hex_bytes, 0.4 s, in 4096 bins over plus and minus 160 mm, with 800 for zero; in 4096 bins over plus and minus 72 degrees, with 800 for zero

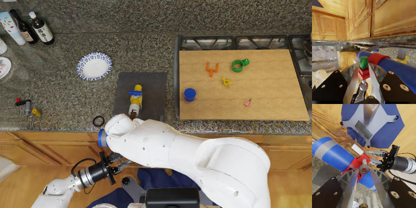R -167 887 299, -14 97 19, -76 1 -64, 28. L -176 983 296, 90 1 43, -43 1 90, 24. Camera 1031, -6 87 49, 100 7 0

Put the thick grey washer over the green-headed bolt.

82B7F48857E780A806FFF800800800800800800FFF
